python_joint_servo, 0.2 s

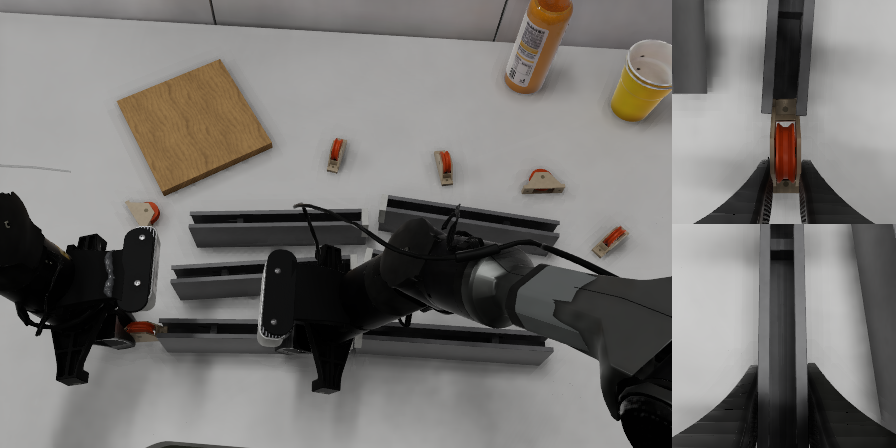R joints 43 116 -60 59 31 -101, 234 47 37, -5 57 -82, 100 8 -1, 21. L joints -10 88 -36 -21 40 88, 215 217 50, -1 -24 -97, -99 -16 5, 13. Camera 25 -23 687, 47 5 -88, 10 -100 0
right.servo_j([0.745, 2.027, -1.055, 1.027, 0.534, -1.755])
right.gripper.move(0.021)
left.servo_j([-0.174, 1.543, -0.622, -0.374, 0.693, 1.529])
left.gripper.move(0.013)

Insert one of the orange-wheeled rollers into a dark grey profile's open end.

right.gripper.move(0.000)
left.servo_j([-0.184, 1.553, -0.642, -0.358, 0.684, 1.583])
left.gripper.move(0.000)
